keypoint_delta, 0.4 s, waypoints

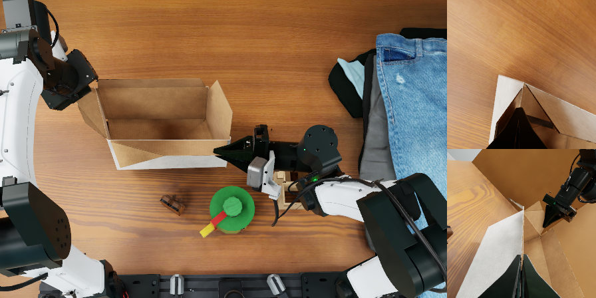R 8 682 226, -100 1 6, 3 -75 67, 3. L -258 686 360, 13 95 29, 81 -27 51, 0. Camera 866, 2 95 32, 100 -2 0

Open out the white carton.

R502490504499492512500498505 L501499497500500502500500501
